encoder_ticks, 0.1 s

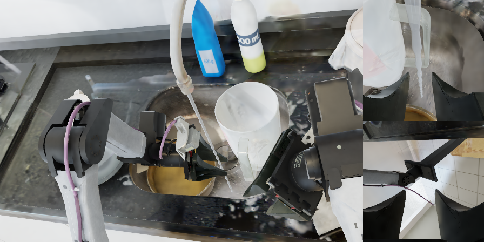R joints 14 59 63 -68 -34 42, 157 -75 235, 22 63 -75, -27 -70 -66, 44. L joints 1 128 54 9 76 65, 357 81 -27, 12 -97 -23, -99 -13 0, 34. Camera -124 -194 847, 53 36 -77, 21 -93 -29
2202,2722,2762,1274,1661,2522,44,2064,3510,2659,2151,2908,2783,34

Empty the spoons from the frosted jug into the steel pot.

2201,2726,2764,1272,1660,2520,45,2064,3510,2659,2151,2908,2783,34
